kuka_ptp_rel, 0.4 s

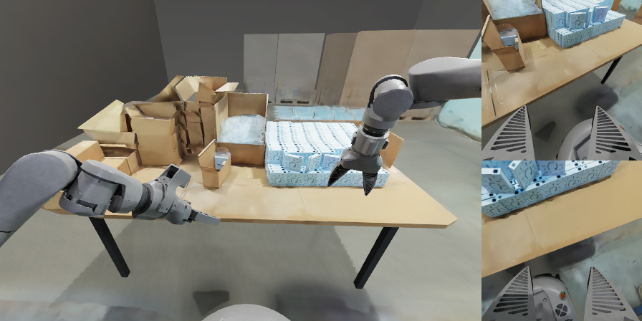R joints 53 -60 -132 -96 167 -33 -62, 419 -334 229, 23 -8 -97, -37 -93 0, 106. L joints 69 55 -6 -138 -94 76 29, 331 156 189, 56 -37 -74, -55 -83 0, 118. Base. Camera -118 24 649, 86 2 -51, 2 -100 0

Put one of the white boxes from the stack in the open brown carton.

R: GRIP(106.0)
SET_base({forward 19.0, left 7.3, turn_left 0.00})
